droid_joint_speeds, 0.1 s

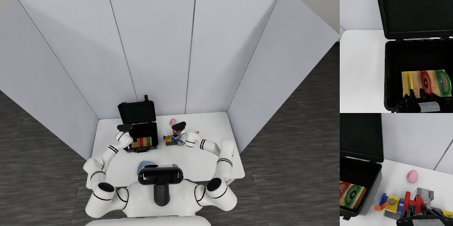R joints 52 91 -145 -78 35 47 55, 493 -105 174, 56 19 -81, 34 -94 2, 27. L joints -42 -98 111 74 147 74 -220, 455 242 149, 37 4 -93, 10 -100 0, 19. Camera -125 -44 1376, 56 -1 -83, -4 -100 -2

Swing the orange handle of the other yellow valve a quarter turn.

[-0.35, -0.15, 0.65, 0.67, 0.58, 0.00, -0.94, 0.58, 0.00, 0.00, 0.00, 0.00, 0.00, 0.00, 0.00, 0.68]
